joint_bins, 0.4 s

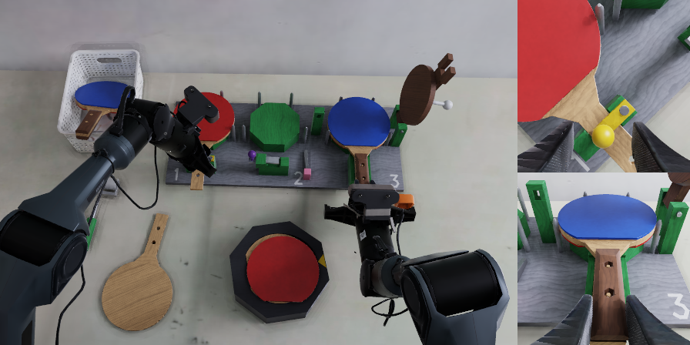R joints 16 118 -34 17 -55 -4, 433 -235 64, 92 1 -39, 1 -100 0, 23. L joints -20 132 -106 -11 52 30, 486 94 84, 27 -24 -93, -70 -71 -2, 45. Camera -2 -50 946, 46 2 -89, 4 -100 0

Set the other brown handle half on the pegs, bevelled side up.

129 128 127 132 129 127 142 128 128 128 128 128 128 117
